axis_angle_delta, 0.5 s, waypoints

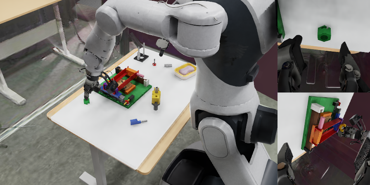R 367 -228 155, -9 80 -59, -26 55 79, 108. L 528 171 62, 25 5 -97, -25 97 -1, 56. Camera -219 846 883, 43 -64 -64, -83 -56 0

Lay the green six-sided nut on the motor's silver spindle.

right position: 0.0 0.0 0.0; gripper: 10.9
left position: 2.1 0.9 -4.8; rotation: 0.22 -0.23 -0.95 1.5; gripper: 5.5
